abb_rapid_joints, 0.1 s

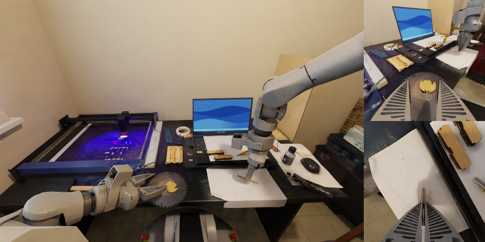R joints 37 -38 -149 -104 87 -47 17, 201 -259 31, 0 0 -100, 88 -48 0, 3. L joints 125 29 -16 -140 -15 33 -39, 151 128 75, 62 -63 -47, -71 -70 0, 68. Base. Camera -237 25 571, 87 1 -49, 0 -100 -2
T_ROB_R: MoveAbsJ [37.1,-38.1,-149.2,-104.4,86.7,-47.2,17.2], vmax, fine, tool0;
T_ROB_R: g_MoveTo 2.6;
T_ROB_L: MoveAbsJ [125.0,29.3,-16.0,-139.8,-15.4,32.9,-39.1], vmax, fine, tool0;
T_ROB_L: g_MoveTo 68.1;
Set_base [0.0,0.0,0.0];

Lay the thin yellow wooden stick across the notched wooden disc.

T_ROB_R: MoveAbsJ [38.1,-36.7,-147.6,-105.5,88.5,-48.6,16.9], vmax, fine, tool0;
T_ROB_R: g_MoveTo 0.0;
T_ROB_L: MoveAbsJ [128.4,29.0,-21.7,-140.6,-17.2,31.4,-42.2], vmax, fine, tool0;
T_ROB_L: g_MoveTo 69.2;
Set_base [0.0,-0.1,0.0];
